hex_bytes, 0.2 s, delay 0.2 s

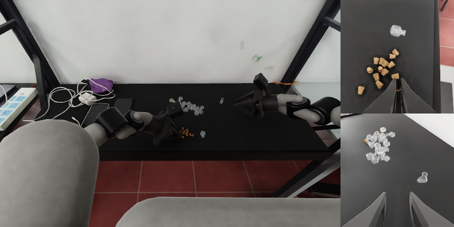R 256 438 477, -79 43 43, 49 1 87, 30. L 27 477 358, 75 65 11, 16 -2 -99, 6. Base. Camera 499, 0 72 70, 100 0 0

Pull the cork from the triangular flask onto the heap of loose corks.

7EE77C78E8158187E1A877F47D67E38357E5809FD7800800800
